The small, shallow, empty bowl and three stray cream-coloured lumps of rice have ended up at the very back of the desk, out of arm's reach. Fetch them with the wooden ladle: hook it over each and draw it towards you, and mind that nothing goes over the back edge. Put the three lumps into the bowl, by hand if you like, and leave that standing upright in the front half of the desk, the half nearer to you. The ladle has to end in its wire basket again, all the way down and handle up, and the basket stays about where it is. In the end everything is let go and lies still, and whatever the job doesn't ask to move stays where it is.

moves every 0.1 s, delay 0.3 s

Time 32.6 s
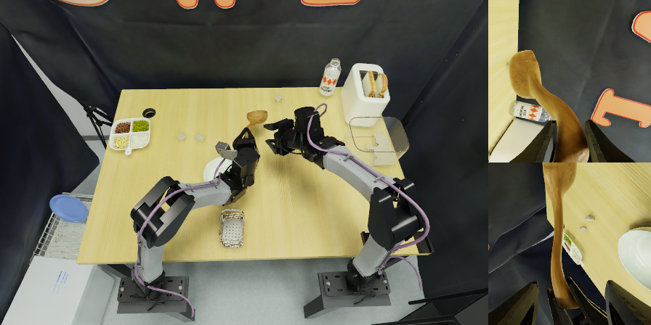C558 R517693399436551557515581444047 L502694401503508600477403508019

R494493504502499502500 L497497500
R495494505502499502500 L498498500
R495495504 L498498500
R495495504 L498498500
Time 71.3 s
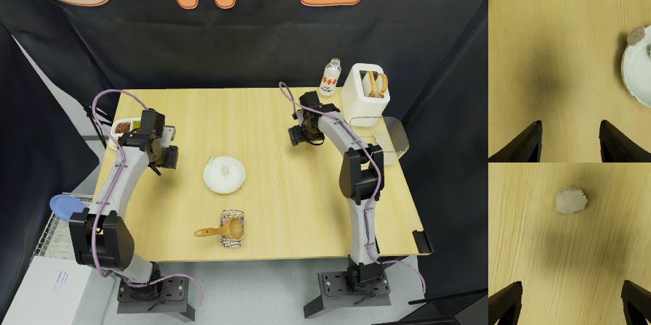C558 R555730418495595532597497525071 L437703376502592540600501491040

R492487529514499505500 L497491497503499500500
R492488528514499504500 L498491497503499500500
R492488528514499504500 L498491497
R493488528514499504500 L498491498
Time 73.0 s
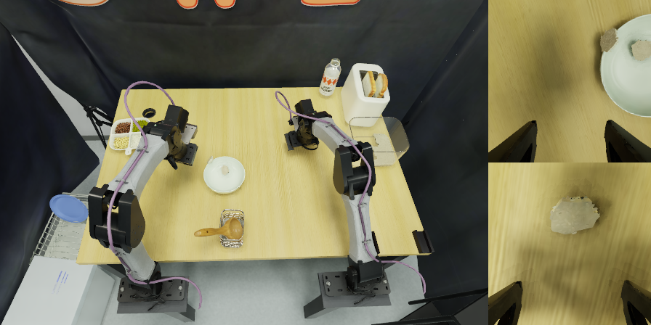C558 R554746424494595531597498524071 L452710384503595532596506472048

R494509529513500503500 L518522513495513509500
R495512525511500502500 L510518509496509508500
R496512521509500502500 L503512502498505506500
R496512518508500502500 L500508501499503504500
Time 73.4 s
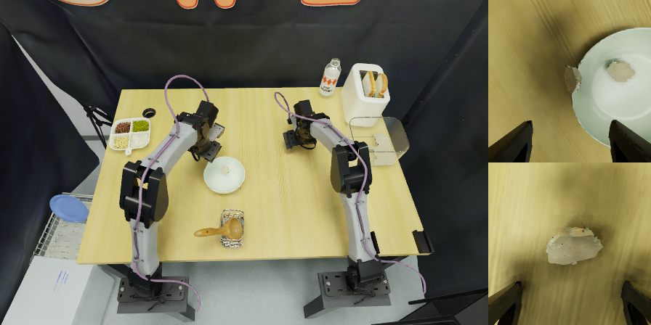C558 R552749429492593536597499524071 L466721394501597525587512452053

R497512517507500501500 L499504499500502503500
R497512516507500501500 L499503500
R497512515507500501460 L499503499
R497512515507500501460 L499503499
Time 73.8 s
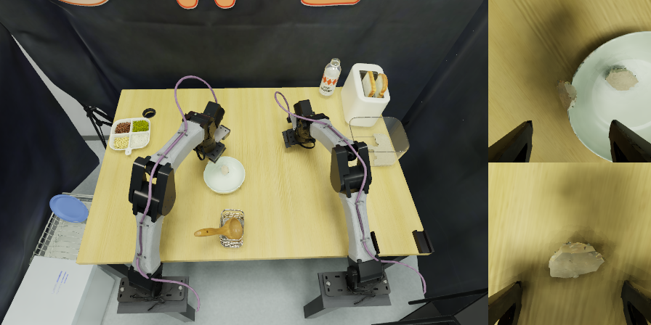C558 R552749431491592538597499524071 L468725396499597523584514447053

R498512514506500501460 L499503499
R498512512505500501468 L499503499
R498512511505500501478 L499503499
R500513511505500500500 L499503499
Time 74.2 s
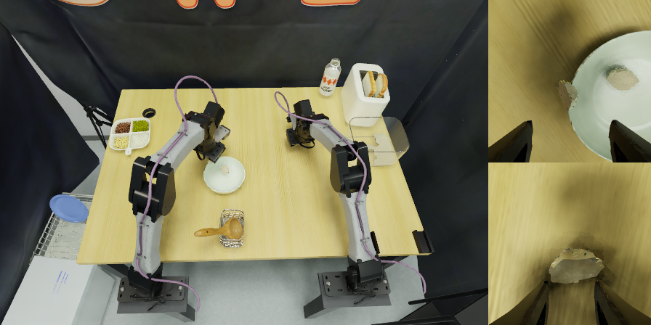C558 R551749432490591540597500524027 L468725396498597523584514447053

R500512511505500500500 L500503499
R500512511505500500500 L500503499
R500512511505500500500 L500503499
R500513511505500500500 L499503499
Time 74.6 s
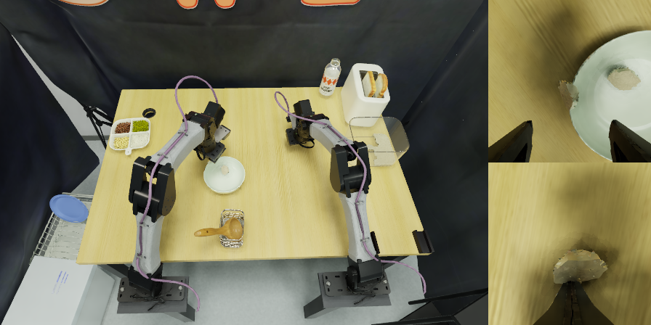C558 R551749432490591540597500525000 L468725396497597523583515447053

R500512511505500500500 L499502499
R500512511505500500500 L500502499
R500512511505501500500 L500502499
R500512511505501500500 L500502499
R500512511505500500500 L500502499
R500513511505500500500 L500502499
R500512511505500500500 L500502499
R500512511505500500500
R500512511505500500500
R500512511505500500500
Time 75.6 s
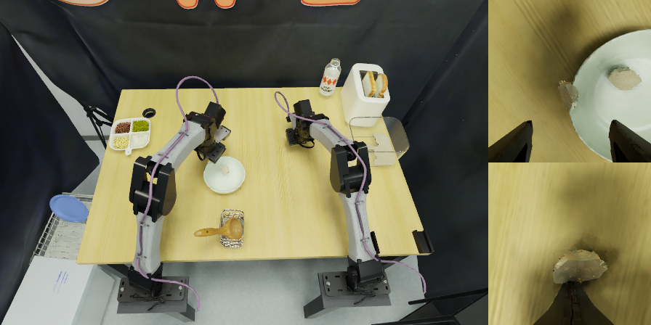C558 R551749432490591540597500525000 L468725396497597523583516446053

R500512511505500500500
R500511510505501500514 L499505500
R500509510505501500508 L499509501
R500506508504500500518 L499518504
R499502506504500501511 L498524507
R499498504504500501523 L498526509
R498494503504499501516 L498524509
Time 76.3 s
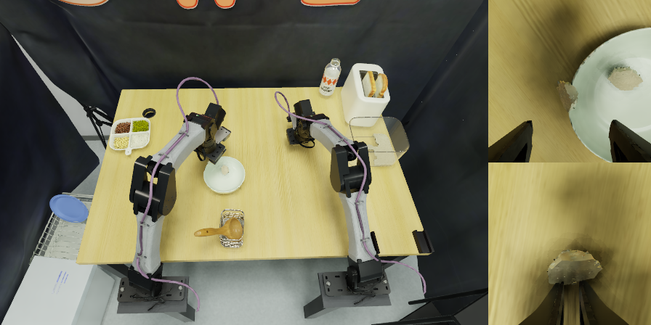C558 R552748432491591540597499524012 L468727396497597523583515446053

R497487502504499501523 L498518510
R495479503504499501516 L498514510
R495472504505499502523 L498509509
R494465507506499502515 L498506507
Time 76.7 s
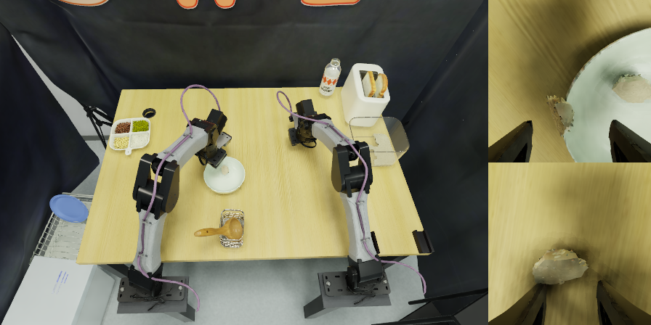C558 R554748432492591540597498522039 L468735397496598521582515446053

R493462511508499502514 L497503505
R492459516511498503507 L496502503
R491460521513498503500 L496501502500499499460
R491461523515498503500 L496501502500499499460
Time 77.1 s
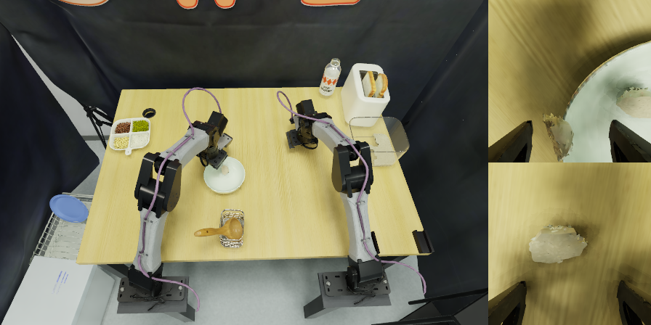C558 R555748428494594534598498522067 L469738398496597522582516445053

R490461526516498504500 L496500502500499499466
R490462526516498504500 L496501502500499499485
R490462526516498504500 L496501502500499499486
R490462526516498504500 L496501502500499499486
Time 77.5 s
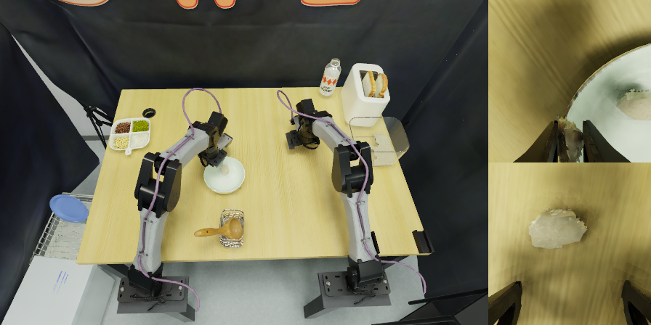C558 R555748426495595531598498522071 L469739398497597523582516445016

R490462527516498504500 L496501502500499499486
R490462527517498504500 L496501502
R491463526516499503500 L496501501
R491468525515499503500 L498500501
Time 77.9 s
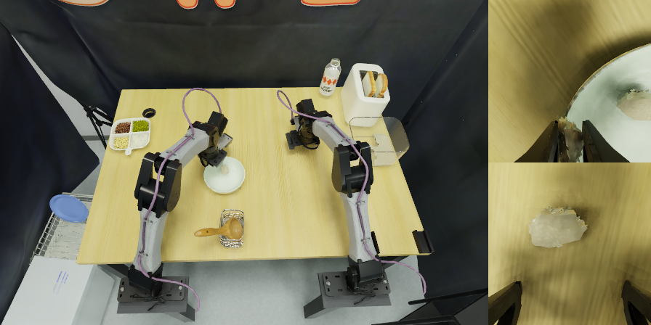C558 R555748426495595530598498522072 L469739399497597523582516446016

R492472523514499503500
R492474523513499503500
R492474523513499503500
R492474523513499503500
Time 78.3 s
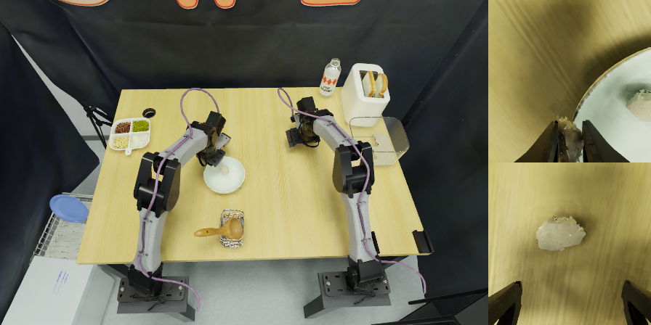C558 R555745427494594533598499522072 L467739399496597523583516447016

R492475522513499503500
R492476521513499503500
R492476520512499502500
R493478519511499502500
R493480518511499502500
